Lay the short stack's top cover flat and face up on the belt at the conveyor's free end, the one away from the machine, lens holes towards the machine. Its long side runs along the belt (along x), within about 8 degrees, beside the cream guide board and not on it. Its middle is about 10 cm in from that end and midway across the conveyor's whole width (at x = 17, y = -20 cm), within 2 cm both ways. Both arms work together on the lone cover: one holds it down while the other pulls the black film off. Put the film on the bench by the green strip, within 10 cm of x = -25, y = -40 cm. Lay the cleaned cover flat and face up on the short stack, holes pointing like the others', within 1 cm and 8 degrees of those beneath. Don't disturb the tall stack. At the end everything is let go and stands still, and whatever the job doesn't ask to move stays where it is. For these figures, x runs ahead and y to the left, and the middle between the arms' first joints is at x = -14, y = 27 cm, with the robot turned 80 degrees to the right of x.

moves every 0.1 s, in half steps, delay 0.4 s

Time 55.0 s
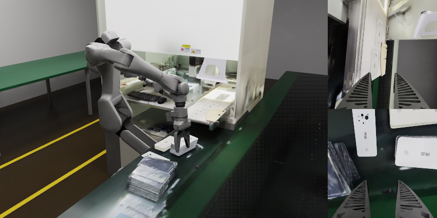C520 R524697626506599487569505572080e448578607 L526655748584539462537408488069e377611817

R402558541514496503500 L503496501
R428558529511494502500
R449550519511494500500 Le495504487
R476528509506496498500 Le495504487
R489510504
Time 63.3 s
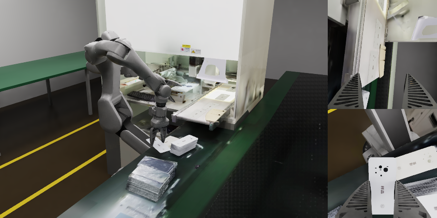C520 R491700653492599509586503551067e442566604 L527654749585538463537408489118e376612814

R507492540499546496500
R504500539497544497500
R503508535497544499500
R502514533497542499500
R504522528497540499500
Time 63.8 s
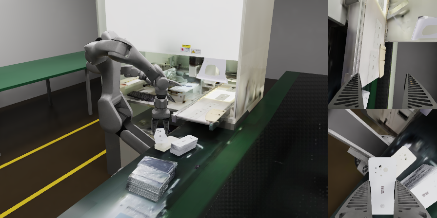C520 R495692666497599513599501510067e445566606 L527654749585538463537408489118e376612814

R503526526496536501500
R507530525497536503500e537540531
R512532526497534503500e536530534
R526532524496534501500
R528538528495536504500
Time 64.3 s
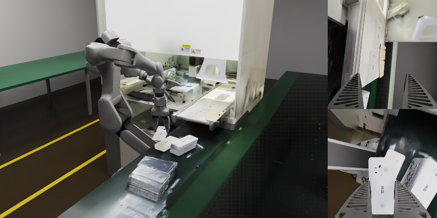C520 R497693675505599511596499472067e451575610 L527654749585538463537408489118e376612814

R522536524496528506500e538514545
R520530520498520505500e534498541
R524510512498510501500
R517500504
R505498502
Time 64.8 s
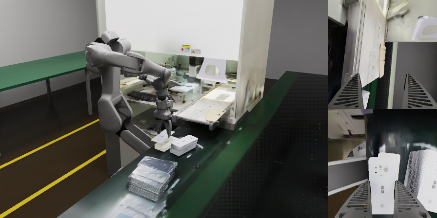C520 R500702681503600506582501443067e460584618 L527654749585538463537408489118e376612814

R503498501
R503498501
R503498501
R503498501
hold
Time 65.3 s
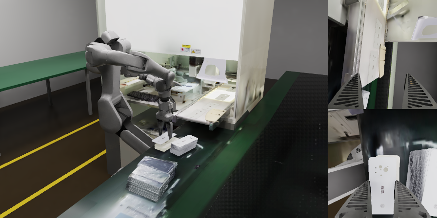C520 R503704683502600505578501438067e464584623 L527654749585538463537408489118e376612814

R510508498497502499500
R516516498496502501500
R513520501
R508518499496498501500e517492522
R501512497e513486517
R510502505
R508506504498500501500
R506510500
R500510500
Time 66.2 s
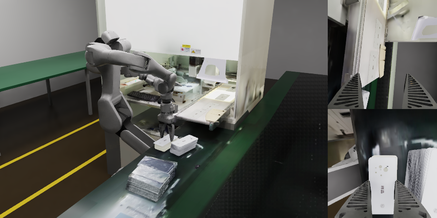C520 R506708682501600502578500437067e466585626 L527654749585538463537408489118e376612814

R497510499e506494511
R496510500e506492511
R504502505500500500517
R501500504501500502517
R499500503501500502511
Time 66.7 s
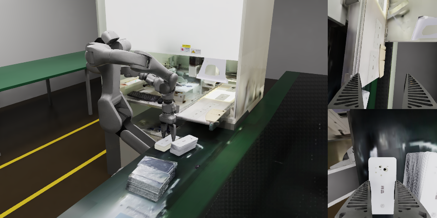C520 R507710682501600501578499437067e468584629 L527654749585538463537408489118e376612814

hold
hold
hold
hold
hold
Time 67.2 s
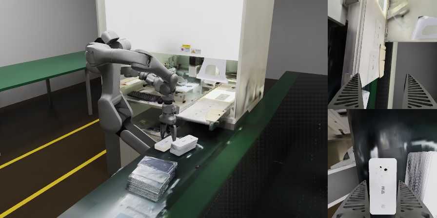C520 R508710683501600501578500437082e469583630 L527654749585538463537408489118e376612814

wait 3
R500492500
R500484500
R493470503501500497500
R484458504503500497500
R479436489508500493500
R476418475511500489500
R479408465515502488528e423432414
R485408461517502487528e409436417
R491426465513502489514
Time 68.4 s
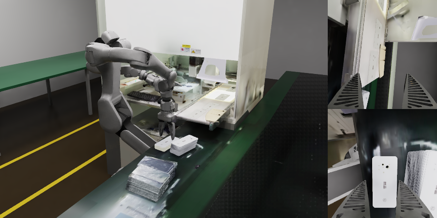C520 R505704682502600502578500438083e466578626 L527654749585538463537408489118e376612814

R495446476510504492500
R498472488505502496500
R500490496
hold
hold
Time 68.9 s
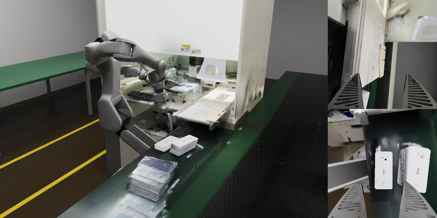C520 R499685674510599512578500438109e450566609 L527654749585538463537408489118e376612814

hold
hold
hold
hold
hold
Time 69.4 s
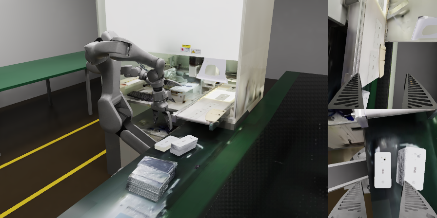C520 R499683673511598514578500437109e446565607 L527654749585538463537408489118e376612814

hold
hold
hold
hold
hold
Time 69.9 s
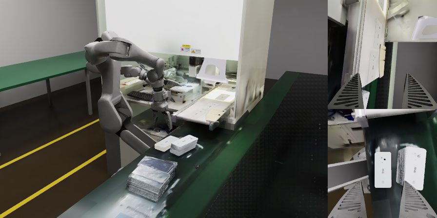C520 R499683673511598514578500437109e446565607 L527654749585538463537408489118e376612814

hold
hold
hold
hold
hold
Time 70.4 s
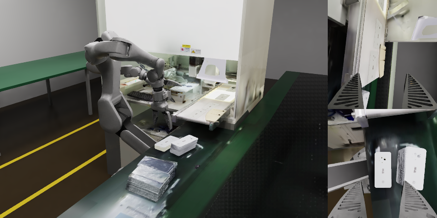C520 R499683673511598514578500437109e446565607 L527654749585538463537408489118e376612814

done
